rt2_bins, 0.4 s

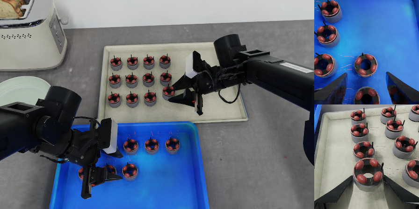R 515 -59 35, 12 83 -55, 99 -16 -2, 35. L 313 84 51, -3 -62 -79, -100 3 2, 47. Camera 74 14 604, 58 -4 -81, -7 -100 0

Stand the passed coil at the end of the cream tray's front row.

0 127 128 112 128 128 128 111 127 118 113 128 128 129 197
